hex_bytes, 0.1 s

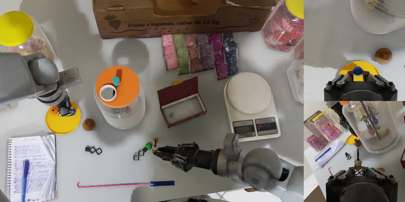R 17 898 151, -87 43 22, 44 52 73, 17. L -263 957 294, 3 100 1, 36 0 -93, 22. Camera 980, 0 95 33, 100 0 0

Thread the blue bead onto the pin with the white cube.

800800800800800800FA8802801779800800800E0C
